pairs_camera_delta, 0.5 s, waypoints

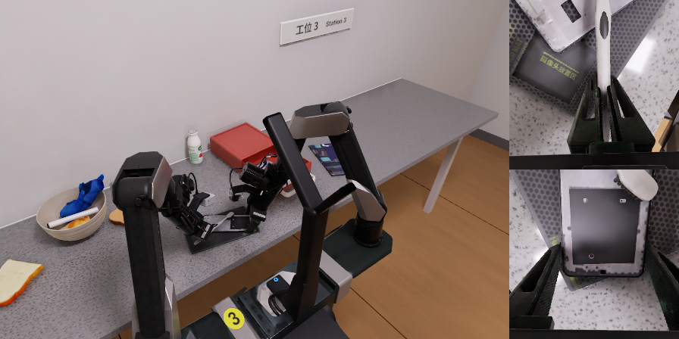R -21 163 1083, -44 72 54, -2 -60 80, 74. L -145 198 1005, 33 53 78, 84 21 -50, 10. Camera 800, 0 -80 -60

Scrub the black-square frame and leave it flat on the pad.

R: position x=+0 y=+0 z=+0 grip=-10 | L: position x=+1 y=+29 z=-38 rotation rx=-0.9 ry=+0.4 rz=+1.2 grip=-10
